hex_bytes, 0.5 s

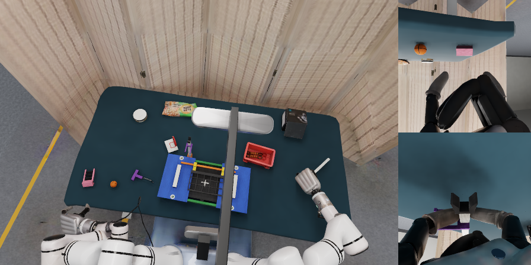R 546 1153 349, 48 80 36, -61 1 79, 12, tips 14 97 112, 5 113 148, -8 77 94, -25 82 78, -43 75 77. L -507 1117 209, -11 43 90, -99 0 -12, 58, tips 23 87 128, 44 136 145, 34 76 79, 51 74 70, 61 80 51. Camera 1205, 2 89 46, 100 -2 0

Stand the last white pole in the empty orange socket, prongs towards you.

7F38067F38017FD802FFF800800800800800800800800800800800800800800800800800800800800800596800800800800800800800800800800800800800800800
